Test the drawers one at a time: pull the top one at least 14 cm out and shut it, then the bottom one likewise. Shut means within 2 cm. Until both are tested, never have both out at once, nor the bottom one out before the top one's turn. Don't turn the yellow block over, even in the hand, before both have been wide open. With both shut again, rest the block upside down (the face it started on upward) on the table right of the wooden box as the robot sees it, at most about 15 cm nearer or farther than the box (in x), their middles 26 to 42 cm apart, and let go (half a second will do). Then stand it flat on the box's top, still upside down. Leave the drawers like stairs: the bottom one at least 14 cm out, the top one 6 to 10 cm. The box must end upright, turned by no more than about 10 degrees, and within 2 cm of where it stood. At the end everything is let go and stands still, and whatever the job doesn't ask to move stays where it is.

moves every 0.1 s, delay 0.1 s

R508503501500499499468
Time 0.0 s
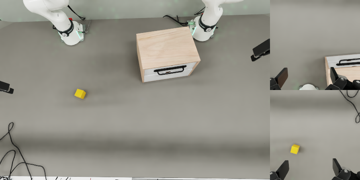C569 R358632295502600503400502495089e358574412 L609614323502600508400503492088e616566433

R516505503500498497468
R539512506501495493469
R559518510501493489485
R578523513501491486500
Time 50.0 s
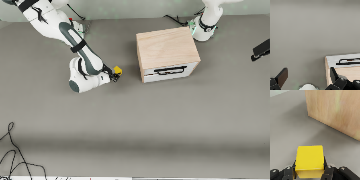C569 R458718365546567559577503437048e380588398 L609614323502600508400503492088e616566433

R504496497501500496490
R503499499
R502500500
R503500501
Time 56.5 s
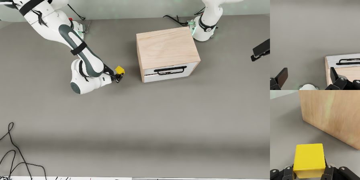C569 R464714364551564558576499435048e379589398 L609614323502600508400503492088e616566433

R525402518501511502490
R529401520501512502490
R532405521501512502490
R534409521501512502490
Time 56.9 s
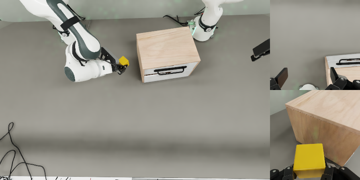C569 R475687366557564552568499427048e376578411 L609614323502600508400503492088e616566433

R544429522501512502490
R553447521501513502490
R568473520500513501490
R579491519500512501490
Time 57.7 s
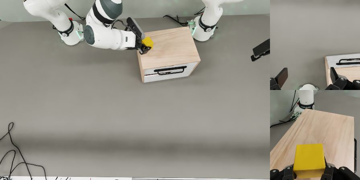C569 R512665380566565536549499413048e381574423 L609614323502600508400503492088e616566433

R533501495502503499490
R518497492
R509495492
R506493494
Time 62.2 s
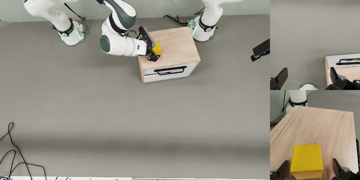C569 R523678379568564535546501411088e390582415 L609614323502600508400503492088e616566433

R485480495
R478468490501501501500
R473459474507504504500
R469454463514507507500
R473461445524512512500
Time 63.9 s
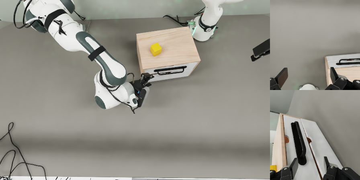C569 R516694338567551554475584452057e397615387 L609614323502600508400503492088e616566433

R502518509511505505500
R501507505507503504500
R500500502504503503500
R500497500503502502500
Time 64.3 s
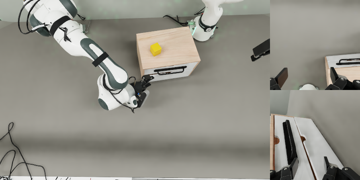C569 R517701341567548556471587460057e398619386 L609614323502600508400503492088e616566433

R499496499502502502500
R499496500502501502500
R498496500502501502500
R498496500503501502500
R498496500503501502500
R498496500502501502500
R498496500502501502500
R498496500502501502500
R498496500502501502500
R498496500502501502500
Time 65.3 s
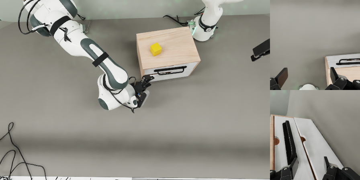C569 R517701341568548556470587461057e399619386 L609614323502600508400503492088e616566433

R499498504502501502500
R499501507
R499506516
R498512524
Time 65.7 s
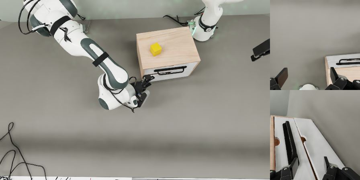C569 R517701342568548556469587462057e399619386 L609614323502600508400503492088e616566433

R496516531
R493516535
R491513532
R489511527
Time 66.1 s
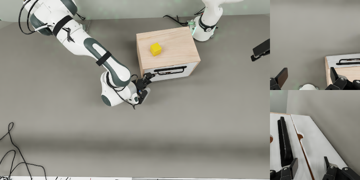C569 R518706349568547556468588464057e399617387 L609614323502600508400503492088e616566433

R489511518
R490514512
R491516511
R492518510
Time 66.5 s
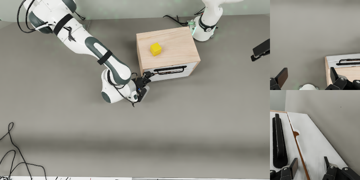C569 R518710351569548554467587464057e399615388 L609614323502600508400503492088e616566433

R492519509500497499500
R491520508500497499500
R491522506500497499500
R492522505500497499500
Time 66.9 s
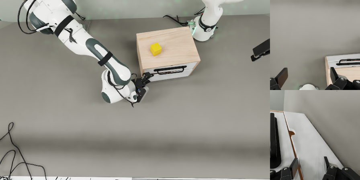C569 R517713351569549554467587464057e399616387 L609614323502600508400503492088e616566433

R492522499499497499500
R493525494499497499500
R494526483499499499500
R495528472499502498500
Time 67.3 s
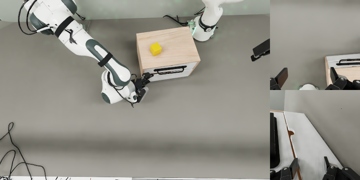C569 R517713351569548555467588464057e399617387 L609614323502600508400503492088e616566433

R497528458497506497500
R497528450496510496500
R498527444493513496500
R498527440489514497500
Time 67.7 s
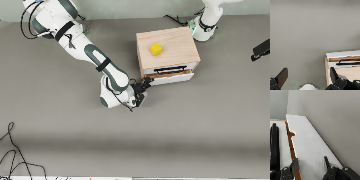C569 R518713341574545550469589467057e399622385 L609614323502600508400503492088e616566433

R498526440487515498500
R497526441486515500500
R497526444487514501500
R496526448488513502500
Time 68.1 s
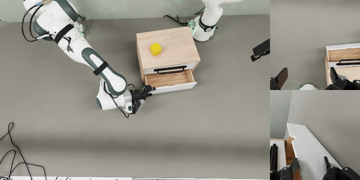C569 R520713325583546533466587464057e398624383 L609614323502600508400503492088e616566433

R495526458490510502500
R495526467491508502500
R494525479493504503500
R494523486495502503500
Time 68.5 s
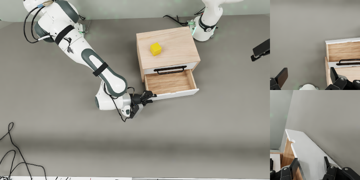C569 R522713315586547521463585462057e399626383 L609614323502600508400503492088e616566433

R495518491496501503500
R496513493496500503500
R496511493496500503500
R497508494496500503500
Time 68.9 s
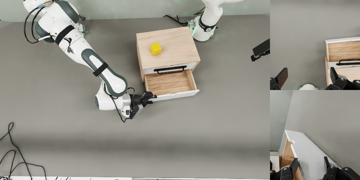C569 R522713313586547519462584462057e399626383 L609614323502600508400503492088e616566433

R497508495496500503500
R497508495497500503500
R497508496497500503500
R497508496497499502500
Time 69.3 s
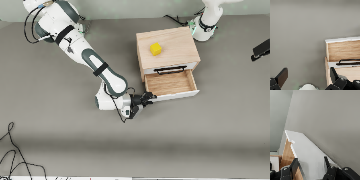C569 R522713313586548518462584461057e399626383 L609614323502600508400503492088e616566433

R497508496497499502500
R497508496497499502500
R497508496497499502500
R497508496497499502500
R497508496497499502500
R497508497497499502500
R497508498498500502500
R497508499
R496508499
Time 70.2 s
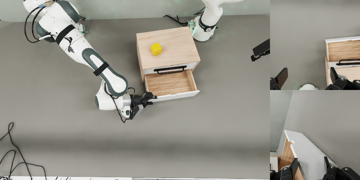C569 R522713312586549518461583460057e399626384 L609614323502600508400503492088e616566433

R496508500
R496508500
R497502500
R497495499
R499477501499497503491
R502459503499495504491
R508442514500488507492
R514430527502482509500
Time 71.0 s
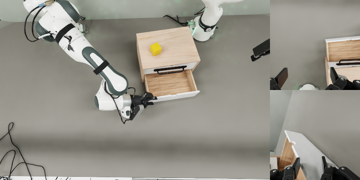C569 R522709311584551518460581456048e400625384 L609614323502600508400503492088e616566433

R521438545502479510500
R525452557502478511500
R527474567501480510500
R526490572501482509500
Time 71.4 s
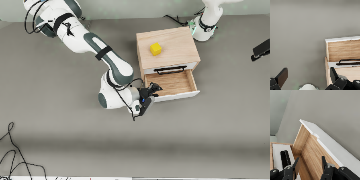C569 R528692322574559533463577448048e403622388 L609614323502600508400503492088e616566433

R519502567501486507500
R511506560502490506500
R501508546503494505500
R493508536503497504500
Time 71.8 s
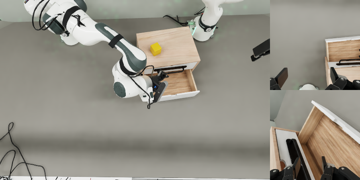C569 R537693340565563542467574442048e409622393 L609614323502600508400503492088e616566433

R488508524502498503500
R487508518
R488507514
R490507513
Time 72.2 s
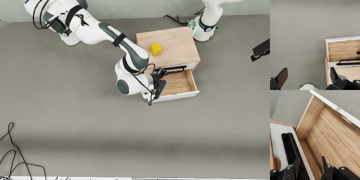C569 R537698345563564543465574442048e410621394 L609614323502600508400503492088e616566433

R489510513
R489513512
R487517512
R486521512
R486524509
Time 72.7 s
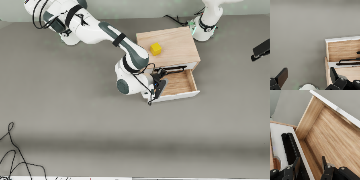C569 R537698345564564543466573441048e410621394 L609614323502600508400503492088e616566433

R485527505502500501500
R486528494503505502500
R486529482503510503500
R487529469503518503500
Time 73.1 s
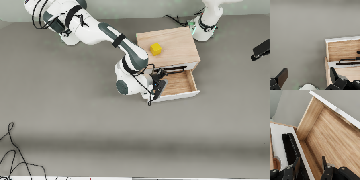C569 R537698344565563542465574442048e409621394 L609614323502600508400503492088e616566433

R487530460503525504500
R487529463502524503500
R489526473502521502500
R496505488503513500500
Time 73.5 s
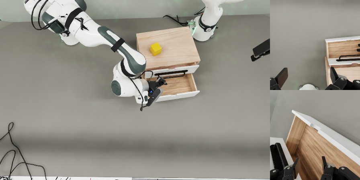C569 R535705330571565526452572450048e409621393 L609614323502600508400503492088e616566433

R500489497504508499500
R501471500504504499500
R501459500504503499500
R498446497504502499500
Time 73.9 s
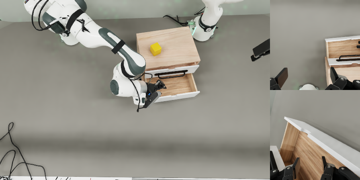C569 R535706327573566520448572454048e409621393 L609614323502600508400503492088e616566433

R495438496504501499500
R485434493504499500540
R477433489504499501540
R469437485504499501539
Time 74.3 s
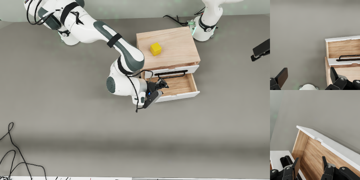C569 R535690322575564518448573455056e407616394 L609614323502600508400503492088e616566433

R464440482505499501527
R467453487505498501514
R473464493505498502500
R483479501504498502500
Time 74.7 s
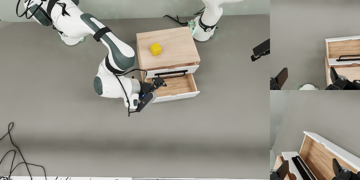C569 R527674314575564518449573455089e402611393 L609614323502600508400503492088e616566433

R491489507504498502500
R496494511504498501500
R496495512504498501500
R496495511504499501500
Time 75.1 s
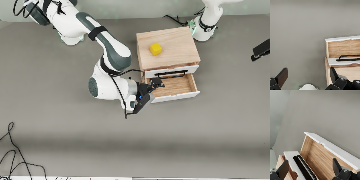C569 R525671312575564518448573455089e401610393 L609614323502600508400503492088e616566433

R496495511504499501500
R496495511504499501500
R496495511504499501500
R496495511504499501500
R496495511504498501500
R496495509503499501500
R496495505
